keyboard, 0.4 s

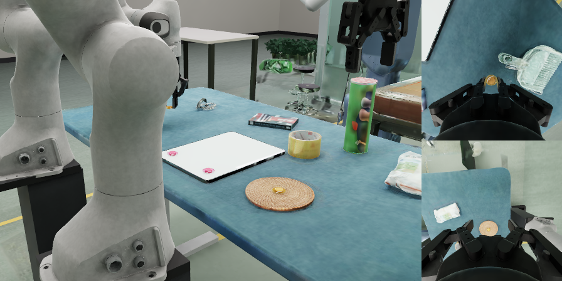R 256 120 671, 2 100 0, -81 1 -59, 85. L -139 371 1366, 0 100 0, -97 0 25, 27. Camera 449, 0 35 94, 100 0 0

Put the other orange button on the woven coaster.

L> d52 r9 s90 x27
